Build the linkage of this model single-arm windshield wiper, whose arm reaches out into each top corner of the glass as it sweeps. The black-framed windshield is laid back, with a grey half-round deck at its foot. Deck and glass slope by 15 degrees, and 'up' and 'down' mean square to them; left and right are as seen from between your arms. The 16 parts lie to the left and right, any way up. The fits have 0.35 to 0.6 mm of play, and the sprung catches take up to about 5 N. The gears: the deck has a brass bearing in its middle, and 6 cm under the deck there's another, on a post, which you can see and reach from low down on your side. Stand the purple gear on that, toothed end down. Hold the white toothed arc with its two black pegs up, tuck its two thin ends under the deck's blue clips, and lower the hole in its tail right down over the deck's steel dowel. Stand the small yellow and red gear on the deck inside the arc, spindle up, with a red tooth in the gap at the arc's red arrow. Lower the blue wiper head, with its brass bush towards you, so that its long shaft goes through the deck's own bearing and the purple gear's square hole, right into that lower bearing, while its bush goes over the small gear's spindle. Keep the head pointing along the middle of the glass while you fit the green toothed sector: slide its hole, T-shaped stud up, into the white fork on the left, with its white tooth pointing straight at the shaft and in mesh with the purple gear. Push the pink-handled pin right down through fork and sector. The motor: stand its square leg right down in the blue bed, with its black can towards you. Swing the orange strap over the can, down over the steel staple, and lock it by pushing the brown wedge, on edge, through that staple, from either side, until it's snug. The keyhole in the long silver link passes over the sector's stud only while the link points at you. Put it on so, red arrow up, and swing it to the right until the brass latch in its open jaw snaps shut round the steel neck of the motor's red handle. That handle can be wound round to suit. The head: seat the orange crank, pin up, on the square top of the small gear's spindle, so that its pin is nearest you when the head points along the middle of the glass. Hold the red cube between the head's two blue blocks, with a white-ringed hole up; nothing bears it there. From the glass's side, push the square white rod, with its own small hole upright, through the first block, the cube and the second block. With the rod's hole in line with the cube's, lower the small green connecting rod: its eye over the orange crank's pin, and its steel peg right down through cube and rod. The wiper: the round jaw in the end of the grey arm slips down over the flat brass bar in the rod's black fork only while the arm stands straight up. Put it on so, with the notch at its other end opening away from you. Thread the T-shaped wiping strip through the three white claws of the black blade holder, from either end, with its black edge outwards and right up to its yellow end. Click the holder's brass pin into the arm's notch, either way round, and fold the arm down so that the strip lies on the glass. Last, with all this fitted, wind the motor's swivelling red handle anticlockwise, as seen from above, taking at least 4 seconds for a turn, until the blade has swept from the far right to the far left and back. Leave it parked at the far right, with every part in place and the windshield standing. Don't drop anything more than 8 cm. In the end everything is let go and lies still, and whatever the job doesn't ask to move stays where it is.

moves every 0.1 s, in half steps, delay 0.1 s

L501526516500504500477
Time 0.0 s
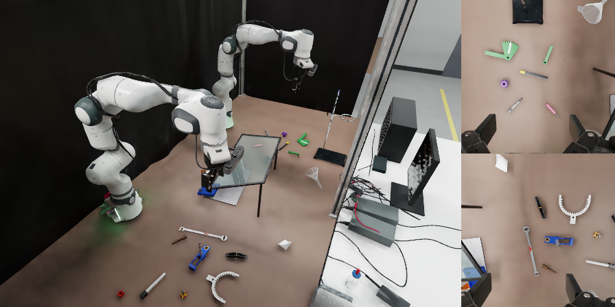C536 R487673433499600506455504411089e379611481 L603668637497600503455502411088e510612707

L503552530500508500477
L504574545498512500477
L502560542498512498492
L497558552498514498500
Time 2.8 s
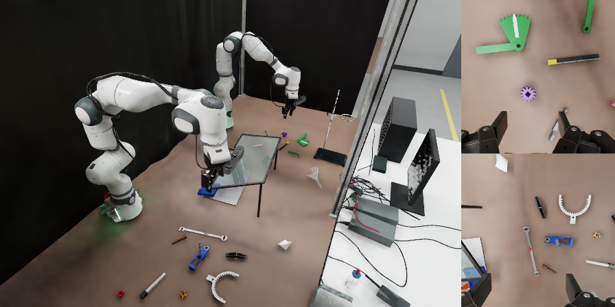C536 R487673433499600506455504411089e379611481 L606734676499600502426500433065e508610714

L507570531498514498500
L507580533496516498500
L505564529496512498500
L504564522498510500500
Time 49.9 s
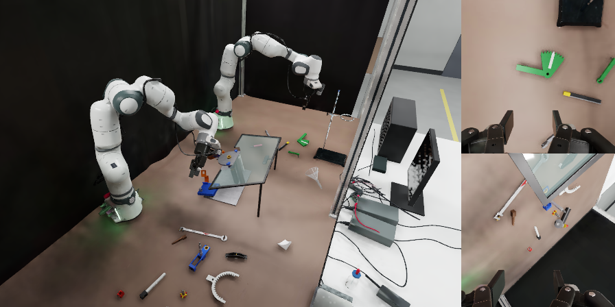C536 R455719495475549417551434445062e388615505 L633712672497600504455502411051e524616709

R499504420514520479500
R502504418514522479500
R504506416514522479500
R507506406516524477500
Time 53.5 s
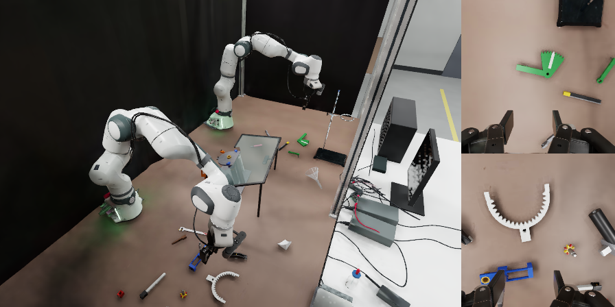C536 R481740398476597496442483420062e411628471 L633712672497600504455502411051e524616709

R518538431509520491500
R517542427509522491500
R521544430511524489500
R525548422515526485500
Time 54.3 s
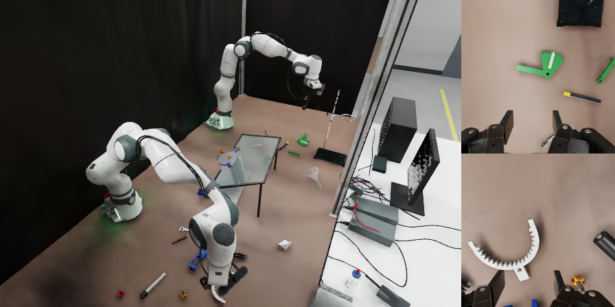C536 R487753380489599512425500434062e419643456 L633712672497600504455502411051e524616709

R505544464507512495500
R501540472504508496500
R496534482502506498500
R495528488
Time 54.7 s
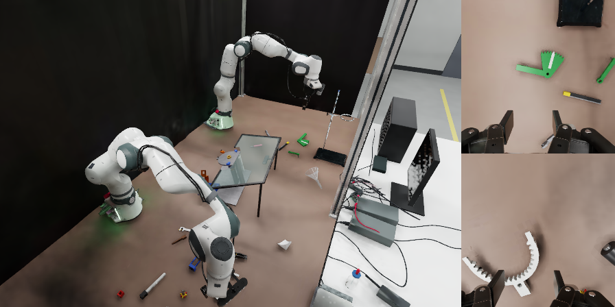C536 R489760377492598516422504437062e421648452 L633712672497600504455502411051e524616709

R495522489
R495520488
R493520487
R493522487
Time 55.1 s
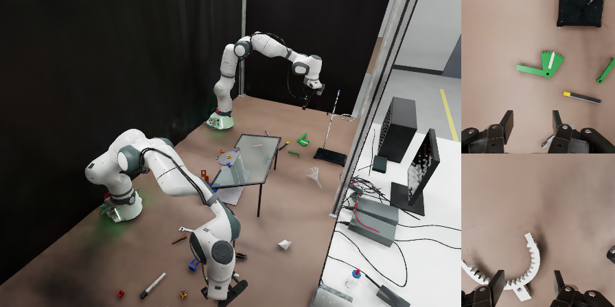C536 R489763378492598516422504437062e422650451 L633712672497600504455502411051e524616709

R491522487
R491516487
R489510485
R489506485
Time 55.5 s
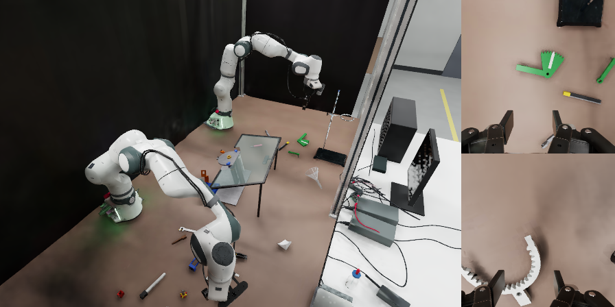C536 R489766378492598516422504437062e422651451 L633712672497600504455502411051e524616709

R491504485
R491504485
R491504487
R491504489
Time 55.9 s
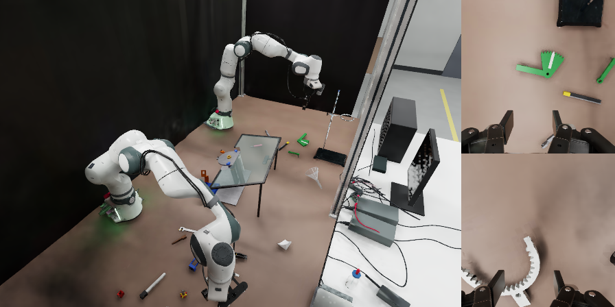C536 R489766377492598516422504438062e422651450 L633712672497600504455502411051e524616709

R493502493
R494502499
R498500504
R499500506
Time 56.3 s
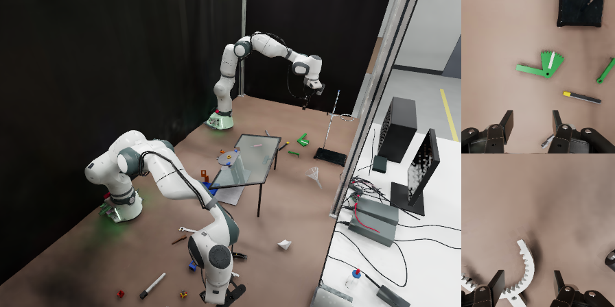C536 R488766375493598516421504439062e422651449 L633712672497600504455502411051e524616709

R500498504
R500496504
R498496502
R498496502
R498496502
R498496502
R498496502
R498496502
R498496502
hold
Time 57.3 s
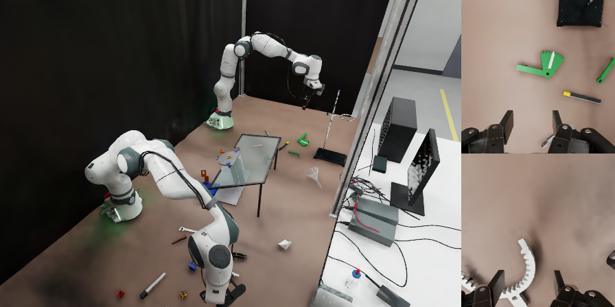C536 R488766376493598516421504439062e421651450 L633712672497600504455502411051e524616709

hold
hold
hold
hold
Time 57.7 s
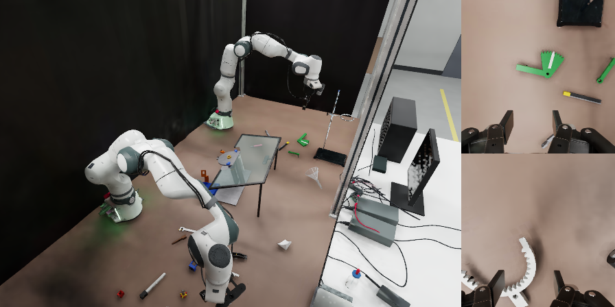C536 R488766376493598516421505438062e421650450 L633712672497600504455502411051e524616709

hold
R498518502
R498532504
R497536506
R499538506
R502538504
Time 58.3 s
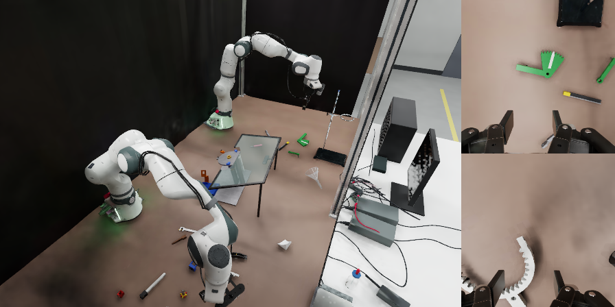C536 R487769377493598516421504438062e422651450 L633712672497600504455502411051e524616709

R506534503
R506534501
R508532501
R510528501
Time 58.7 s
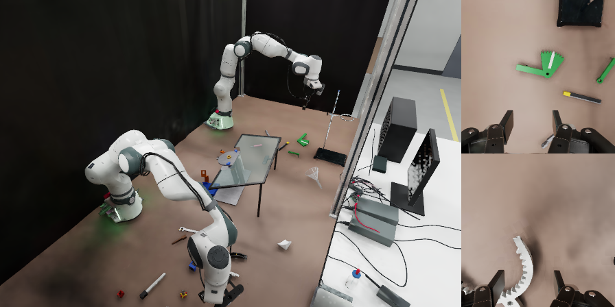C536 R486772378492599515421503438062e422651450 L633712672497600504455502411051e524616709

R510528501
R510528501
R510526501
R510522501
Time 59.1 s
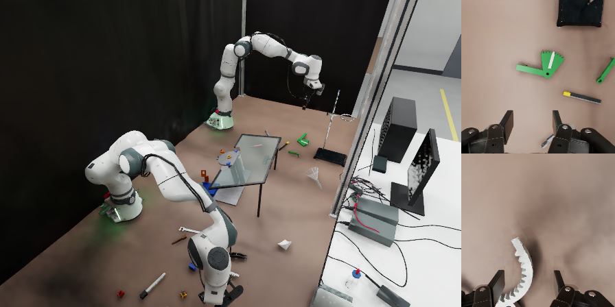C536 R486774378492599515421503438062e423652450 L633712672497600504455502411051e524616709

R510518499
R510516499
R510514499
R510514499
R508512497
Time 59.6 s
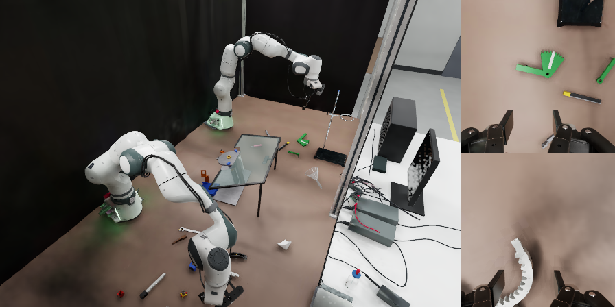C536 R486776379492599515421503438062e423653450 L633712672497600504455502411051e524616709

R506510497
R507504495
R507500493
R505498494
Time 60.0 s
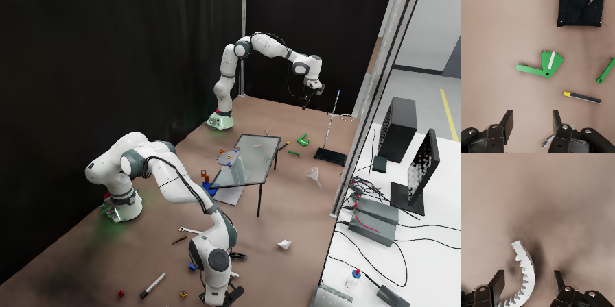C536 R487777379492599515421504438062e423654450 L633712672497600504455502411051e524616709

R502498496
hold
hold
R498498504
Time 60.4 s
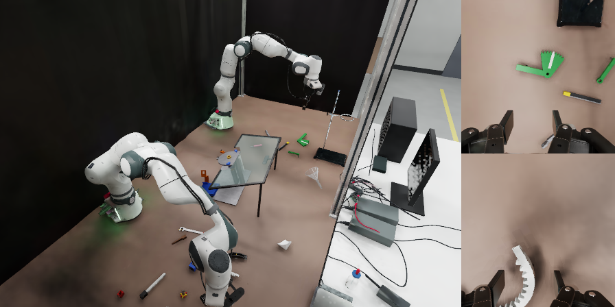C536 R487777378493599515421504439062e423654449 L633712672497600504455502411051e524616709

R498498504
R498498504
R498498502500500502460
R498498502500500500460
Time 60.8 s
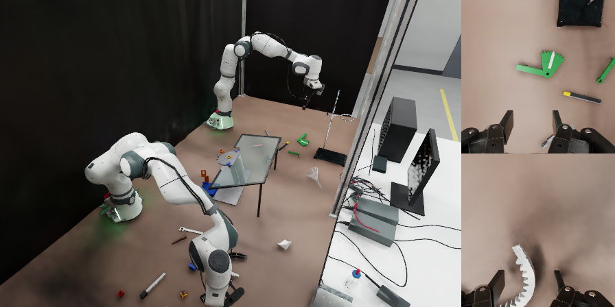C536 R487777378493598516421504438062e423654449 L633712672497600504455502411051e524616709

R498498500500500500460
R498500500500500500460
R498500500500500500468
R498500500500500500479
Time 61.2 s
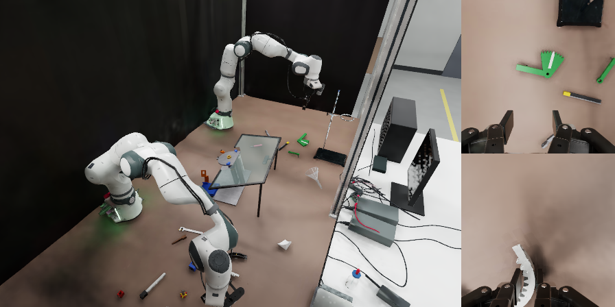C536 R487777378493598516421504438018e423654449 L633712672497600504455502411051e524616709

R498500500500500500486
R498500500500500500486
R498500500500500500486
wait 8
R500478502 L480488482498500498492
R500458504 L459478464496498498492
R499438506 L439466446492498495492
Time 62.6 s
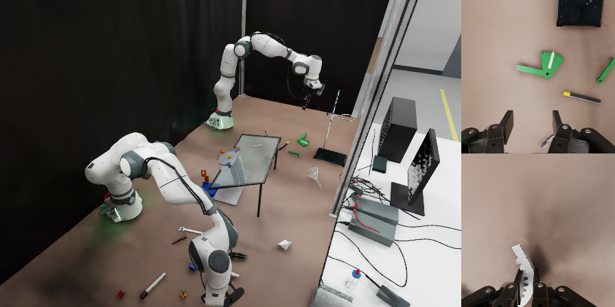C536 R487777378493598516421504438015e423654449 L633712671497600504454502411047e524616709

R499442506 L442468456494496495500
R496434522504502502490 L428464457494494495500
R493430537508504503490 L419464458494492495500
R491424551512506505490 L410462452492492495500
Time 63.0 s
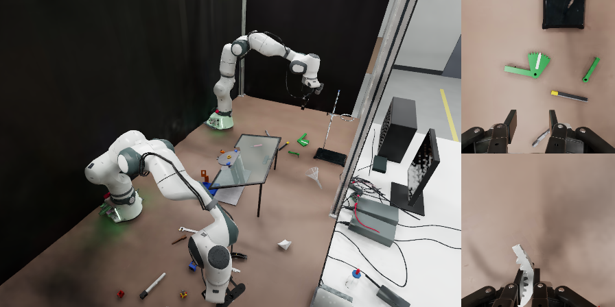C536 R488769379494598518421507438015e421650450 L627707663498600501453500412043e520615709

R492440543508508505490 L425472465494492495500
R493440556510510503490 L423472465495492493500
R494440568512512503490 L423472463495490493500
R494434582516514503490 L418470454493490493500
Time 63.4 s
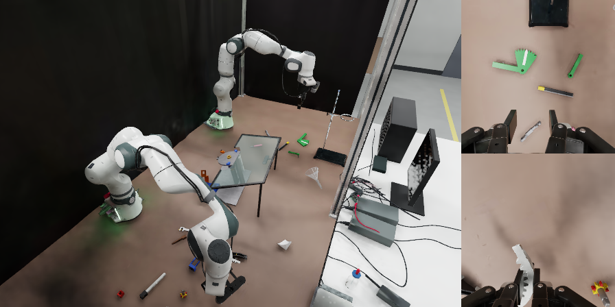C536 R488760385493597524421509440015e419646452 L619703656499600498453498412043e513612710

R496444568512512501490 L431476462493492493500
R497444572514512501490 L429474461493492493500
R495442578516514501490 L427474459493490493500
R494440588518516502490 L420470454493490493500
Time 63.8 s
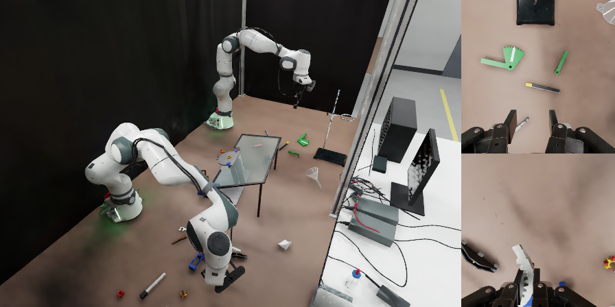C536 R488752394494595531419514443015e416641454 L610699649500600496454496411043e507610711

R496450570514514503490 L433476464493492493500
R493450574514512503490 L429476463493492491500
R495450580516514503490 L427476463493490491500
R494446590518516504490 L420474456491490491500
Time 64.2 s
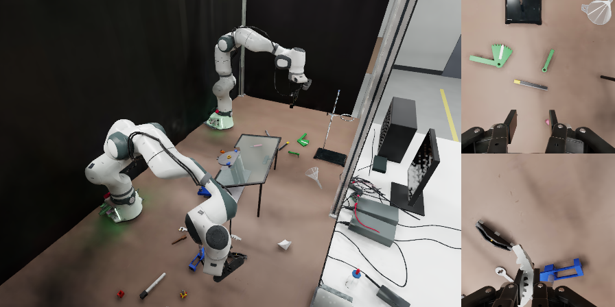C536 R488745404495592540417518448015e414636456 L602694642501600493455495411043e501609712

R493456574514514503490 L433480466493490493500
R493454578514514503490 L431478466493490493500
R490454583516514501490 L429476465491490493500
R491450594520516504490 L423474459491490493500
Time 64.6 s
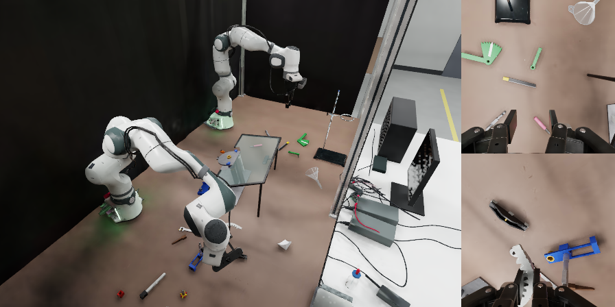C536 R488739414496588548415522453015e411632459 L593691635503600491456493411043e496608714

R491460575514514503490 L434480470493492493500
R489460577514514503490 L433478468493492491500
R490458583516514503490 L429478465491490491500
R489456595520516504490 L421476459491490493500
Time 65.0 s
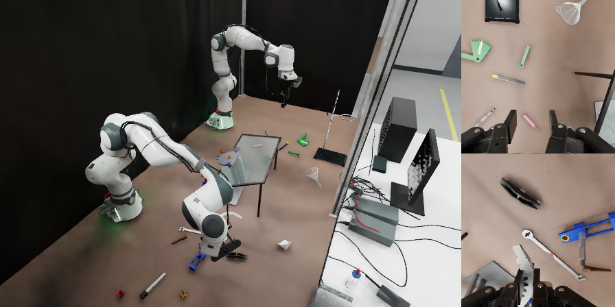C536 R487734425498583556413526458015e407629461 L585687628505599488456491411043e491608715

R489464577516514505490 L434482470491490493500
R489464579516514505490 L434480470491490493500
R488462585518516506490 L432478470491490493500
R487460595520516504490 L425476463491490493500
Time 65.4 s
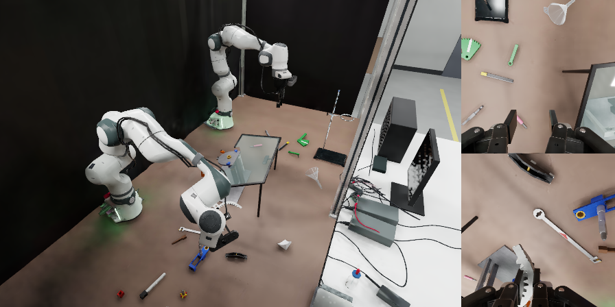C536 R487729436500577563411529465015e404625464 L576683621506599485457489411043e487608716

R489468577516514505490 L436482472493490493500
R487466581516514505490 L434482470491490493500
R486464585518516506490 L431480469491490493500
R487462597520516506490 L425478463489490493500
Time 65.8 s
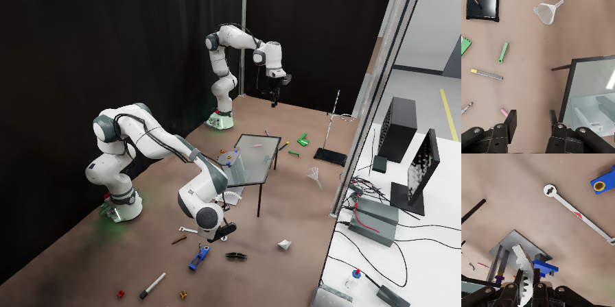C536 R486725447503571571410532472015e400622466 L567679614508598483457488410043e483608717

R487470577516514505490 L438482474491490493500
R487470581516514505490 L436482474491490493500
R486468585518514506490 L434480472491490493500
R485466597522516506490 L427478465489490493500
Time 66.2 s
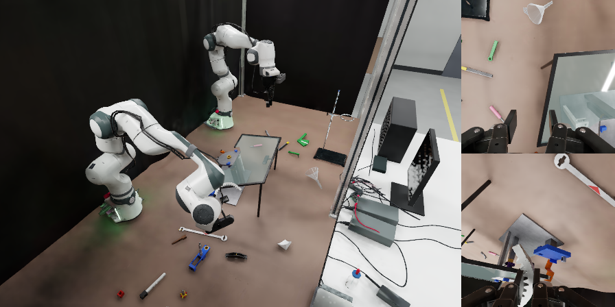C536 R486721458507564577409535479015e397619469 L558676607510597480458486410043e480608718

R485472579515514507490 L440482474490490495500
R485470581515514507490 L438480472490490495500
R486468585517514508490 L436478470490490495500
R487466595521516508490 L429474461489490493500
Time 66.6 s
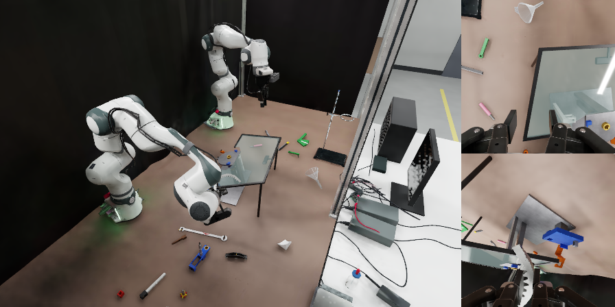C536 R485717470510555583408536486015e393617471 L549673601512597477459484410043e478609719

R487472577515514507490 L440476470490492495500
R485472579515514507490 L439474468490492495500
R486470583517514508490 L439472466491490493500
R487468593521516508490 L431470460489490493500
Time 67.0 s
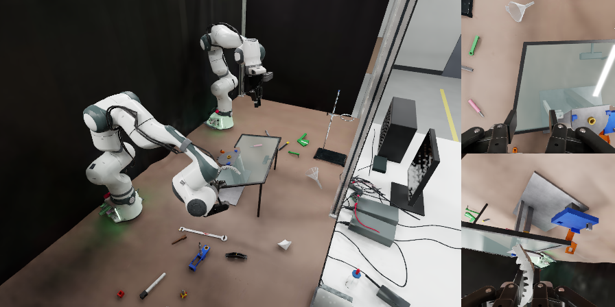C536 R484713481513547587407537494015e390615474 L540670595514596475459482411043e476609719

R487474575515512507490 L447476469491490493500
R485474577515512507490 L445476469491492493500
R487472581517514508490 L445476469491490493500
R488468591519516508490 L437472462489490491500
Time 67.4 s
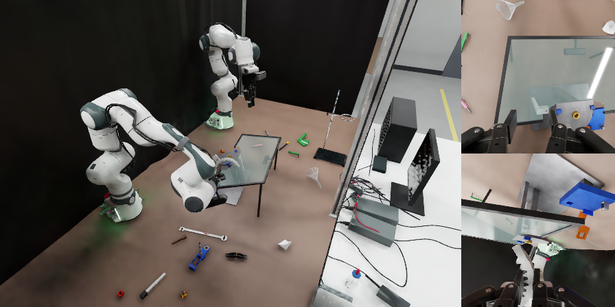C536 R484709493517537591407537502015e386614477 L530667588515595472460480411043e474609719

R485476575515514509490 L451478469491490491500
R485476577515514509490 L451478467491492491500
R487474579515514509490 L451478465491490489500
R488470589517516510490 L446476457491490489500
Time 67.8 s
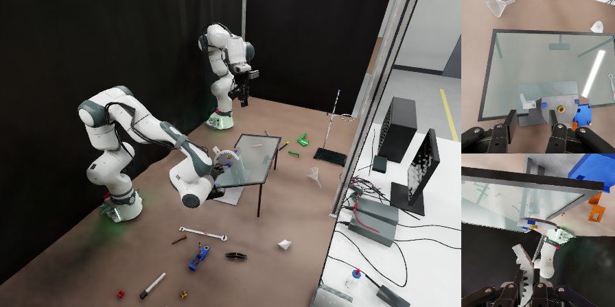C536 R483705504521527594407536510015e383612479 L520664582516593468460476411043e473610718

R487478573513512509490 L459480464493492489500
R485478575513512509490 L456482458493492489500
R487474579515514509490 L456482452491492491500
R488472587519516510490 L447482441491492491500
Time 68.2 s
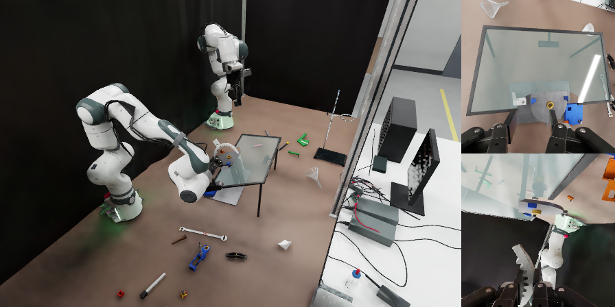C536 R483701516525517595408534518015e380611482 L511661578519592466461475411043e472610718

R485480571513512509490 L462486450493492493500
R484490545505508509490 L459488446493492493500
R488494519501506508490 L457486442491492493500
R493494505499506508490 L448486433489492493500
